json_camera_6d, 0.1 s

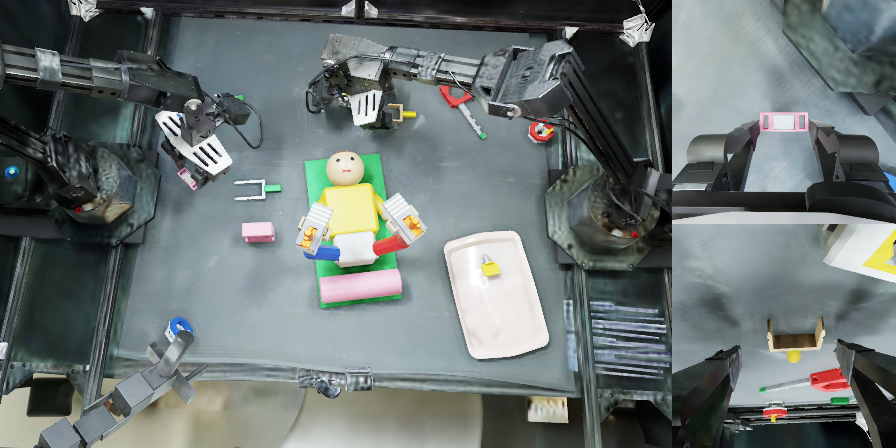R 112 -224 984, 50 25 83, 5 -96 26, 62. L -269 -92 916, -21 44 87, -72 -68 17, 46. Camera 909, 1 -28 -96
{"right": {"position": [0.112, -0.224, 0.984], "rotation": [-0.865, 0.090, 0.493, 0.049, -0.964, 0.260], "gripper": 0.062}, "left": {"position": [-0.269, -0.092, 0.916], "rotation": [-0.666, 0.587, -0.460, -0.716, -0.677, 0.172], "gripper": 0.046}}

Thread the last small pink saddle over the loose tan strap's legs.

{"right": {"position": [0.114, -0.238, 0.960], "rotation": [-0.930, 0.061, 0.363, 0.039, -0.964, 0.261], "gripper": 0.063}, "left": {"position": [-0.269, -0.092, 0.916], "rotation": [-0.667, 0.587, -0.459, -0.715, -0.677, 0.173], "gripper": 0.000}}
